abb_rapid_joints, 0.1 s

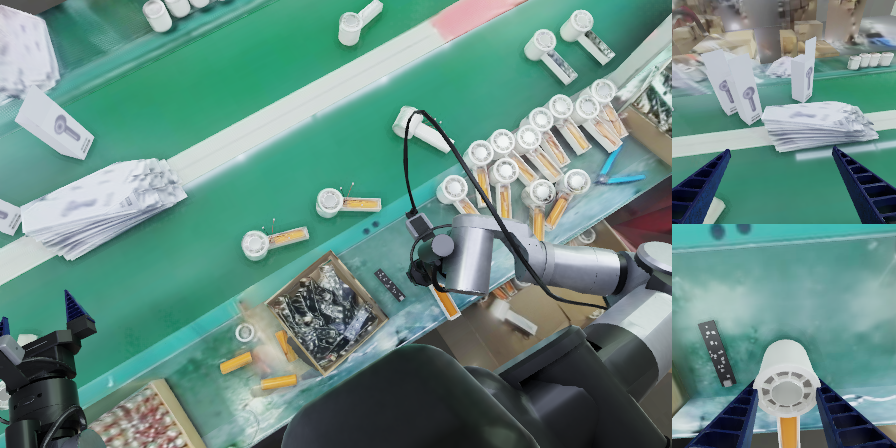R joints -3 -62 26 -134 -42 84 -37, 215 -284 52, 16 -1 -99, -4 -100 0, 52. L joints 3 34 16 -115 40 35 96, 495 379 240, 96 -6 -28, -8 -99 -6, 103. Camera 173 -26 1023, 23 -14 -96, -52 -86 0
T_ROB_R: MoveAbsJ [-2.9,-62.4,26.4,-134.4,-41.7,83.8,-37.3], vmax, fine, tool0;
T_ROB_R: g_MoveTo 51.9;
T_ROB_L: MoveAbsJ [3.3,34.1,15.9,-115.3,40.2,35.0,95.9], vmax, fine, tool0;
T_ROB_L: g_MoveTo 103.4;

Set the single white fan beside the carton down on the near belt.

T_ROB_R: MoveAbsJ [-3.0,-63.8,25.0,-135.9,-44.0,84.3,-37.1], vmax, fine, tool0;
T_ROB_R: g_MoveTo 11.3;
